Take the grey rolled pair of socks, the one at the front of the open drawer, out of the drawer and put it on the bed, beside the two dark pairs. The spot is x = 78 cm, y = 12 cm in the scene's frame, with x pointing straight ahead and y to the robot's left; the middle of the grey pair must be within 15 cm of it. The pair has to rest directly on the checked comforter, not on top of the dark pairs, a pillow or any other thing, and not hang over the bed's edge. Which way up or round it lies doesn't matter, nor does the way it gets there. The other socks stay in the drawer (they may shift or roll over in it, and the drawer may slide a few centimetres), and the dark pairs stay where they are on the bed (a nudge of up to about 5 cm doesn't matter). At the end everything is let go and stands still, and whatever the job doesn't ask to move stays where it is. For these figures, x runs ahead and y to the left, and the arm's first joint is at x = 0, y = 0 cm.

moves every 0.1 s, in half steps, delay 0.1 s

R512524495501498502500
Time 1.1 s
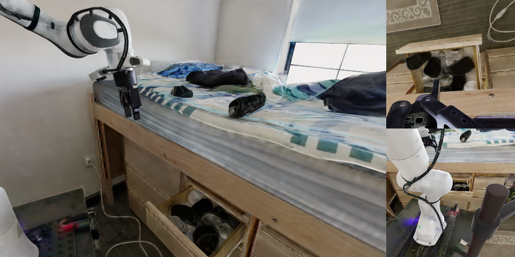C523 R451564408517597485443522579088e373472321

R523548491505496503500
R537572485507494505500
R546586480508492506500
R550590479508490506500
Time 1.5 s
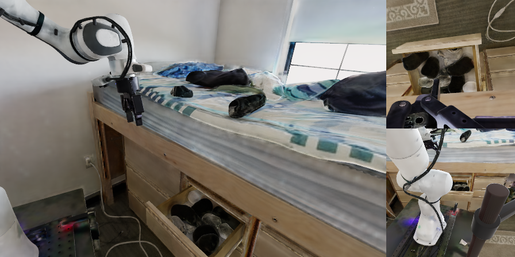C523 R454570407516598487442520579088e374472322

R538564483507492505500
R538564486507492505500
R539564488508490504500
R544574484508490504500
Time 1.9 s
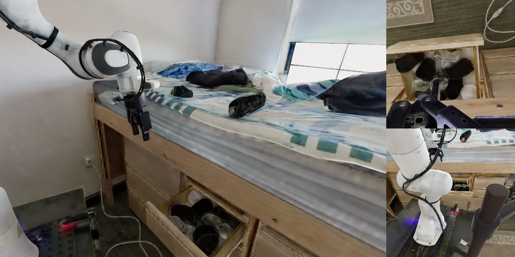C523 R459581404513599491439516578088e380471325

R535560486505492503500
R538564483507492505500
R541568486508490504500
R547578484508490504500
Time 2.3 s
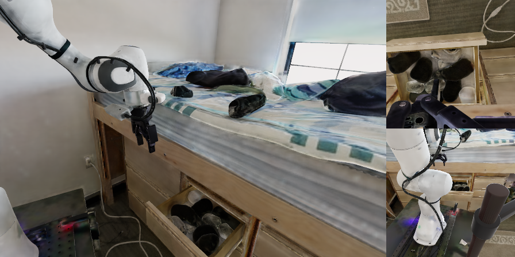C523 R464591402512599494436512576088e385470328

R538562486505492503500
R538566486507492505500
R542568488507490505500
R547578484510490505500
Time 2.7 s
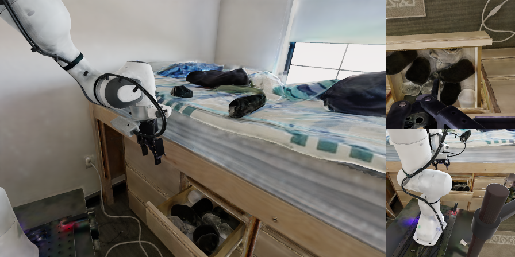C523 R469602400510600498433508574088e393471332

R538562486507492505500
R538568489507492505500
R539570493510492505500
R544580494511490507500
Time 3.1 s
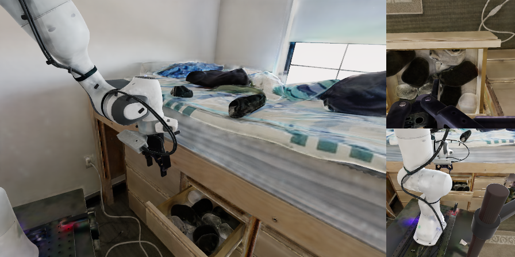C523 R474612398508600501430505572088e402472337

R537564495510492505500
R541568496510492505500
R544572502510490505500
R551582504512490505500
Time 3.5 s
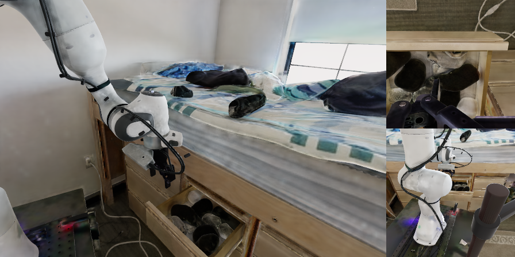C523 R477622396505600506428499569088e412475341

R542566506510492505500
R542572509508494501500
R543576513507496496500
R545586516506498492500
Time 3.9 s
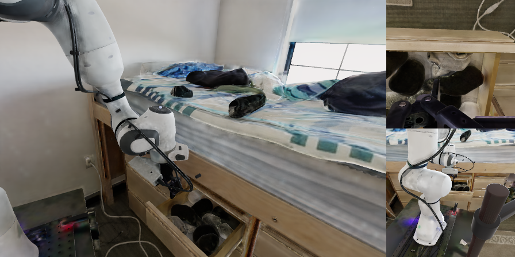C523 R482633395503600509426496567088e422480345

R537570516506498495500
R539576514505498493500
R543580513504498492500
R547588512505498490500
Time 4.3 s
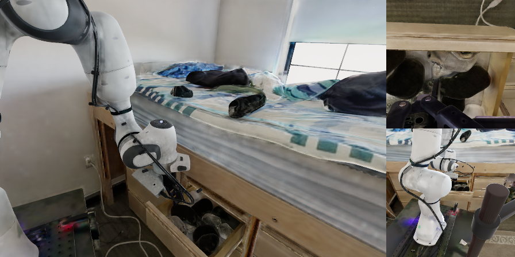C523 R485643396506599512426496567088e432487350

R540572510504498492500
R539576514504498492500
R538574517502496490500
R540574519504496489500
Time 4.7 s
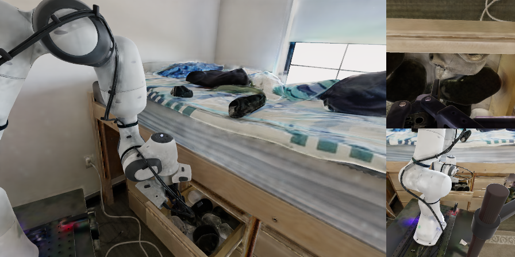C523 R488654397509599514426497567088e440496354

R536570517502496490500
R531554515502496490500
R530544514501496492500
R527536514502496493500
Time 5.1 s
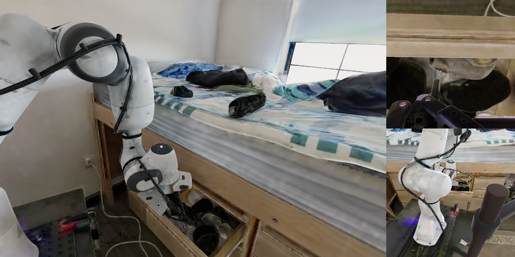C523 R491663399512598515426498568088e446504357

R526530512502496493500
R525526511502496493500
R523524509500496494500
R522522507500496494500
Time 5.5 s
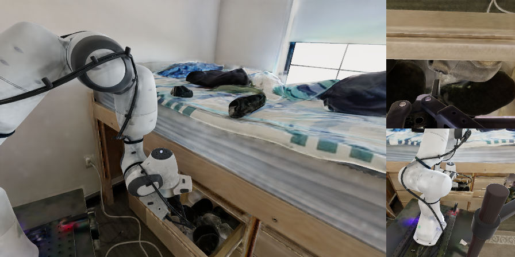C523 R492668400513598516426499568088e449509359

R522522507500496494500
R521520509499496493500
R519516507500496494500
R518510506500496494500
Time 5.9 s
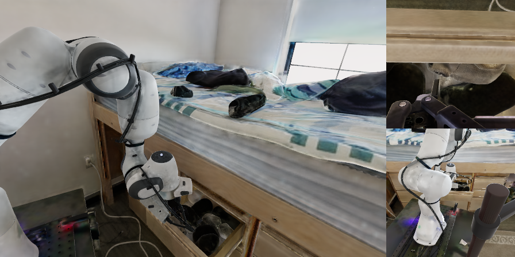C523 R493670400514598516426499568088e450511360

R517506504500496494500
R517502504499496496500
R515500503
R515500503
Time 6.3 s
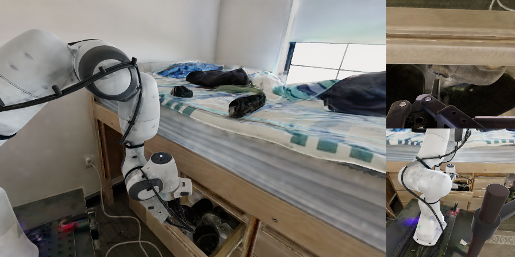C523 R493671401515597517426500568088e450512360

R513502502
R507502502
R503502500
hold
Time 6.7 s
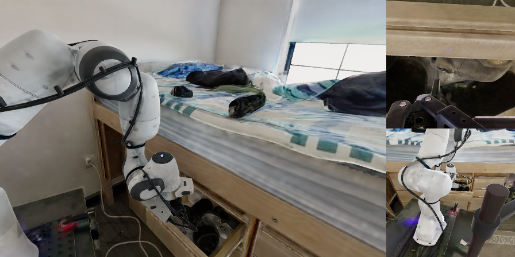C523 R495671401516597516425501566088e450513361

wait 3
R500506500
R498512501501504502500
R500512503
R500516503500506503500
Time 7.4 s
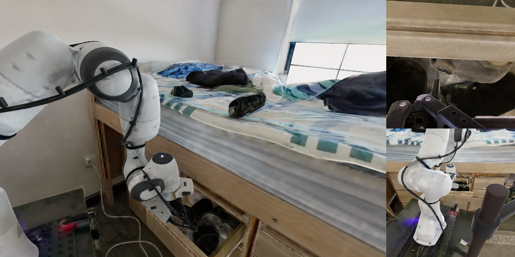C523 R495672401516597516425501566088e450513361

R501518504500508503500
R501516504500508503500
R500518503500510503500
R498518504500510503500
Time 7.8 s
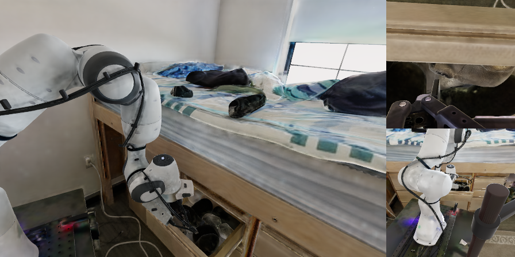C523 R495674401515598516425501566088e451515362

R498516504500512503500
R500518506500510503500
R501518504500510503500
R501516504500510503500
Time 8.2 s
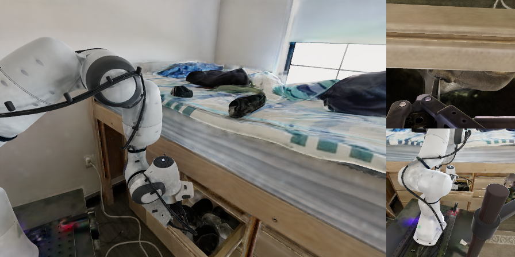C523 R495677402515598515426501567088e452517363

R501518504500510503500
R501518504500510503500
R501516504501510502500
R501516504501510502500
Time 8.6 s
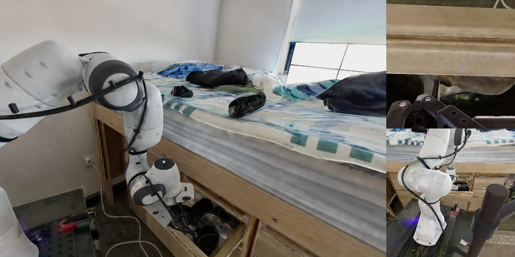C523 R495679402515598515426501567088e453519364

R501518504501510502500
R501516504501510502500
R502516506501508502500
R502516506501508502500
